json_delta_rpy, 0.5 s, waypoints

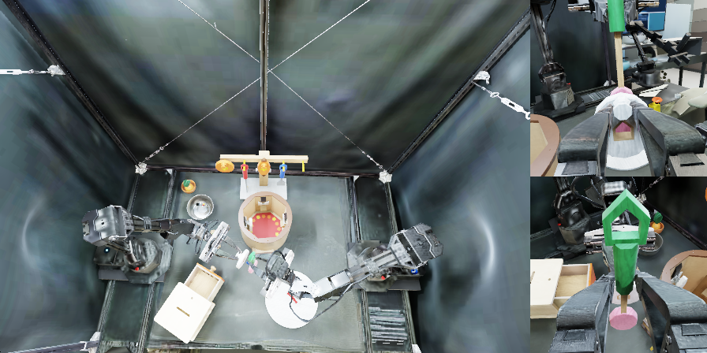R -49 13 335, 44 83 -35, 88 -47 0, 18. L -13 73 240, -48 -87 15, -88 48 -4, 16. Camera -204 -17 1252, 44 0 -90, 3 -100 1

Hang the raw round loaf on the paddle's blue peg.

{"right": {"position": {"x": 1.0, "y": 0.3, "z": 0.0}, "rotation": {"roll": 0.0, "pitch": 0.0, "yaw": -0.2}, "grip": 0.00}, "left": {"position": {"x": -3.2, "y": -2.6, "z": 1.3}, "rotation": {"roll": -0.1, "pitch": 0.1, "yaw": 0.4}, "grip": 0.00}}
